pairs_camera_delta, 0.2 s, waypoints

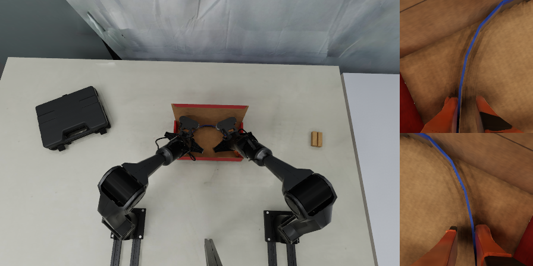R 115 33 958, -16 -1 99, 91 -38 15, 17. L -50 36 962, 16 1 99, 90 42 -14, 16. Camera 971, 0 -31 -95

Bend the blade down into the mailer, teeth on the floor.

R: position x=+10 y=+13 z=-52 rotation rx=+6.6 ry=+1.3 rz=-0.3 grip=+1 | L: position x=-7 y=+12 z=-54 rotation rx=+6.6 ry=-0.5 rz=+0.2 grip=+1
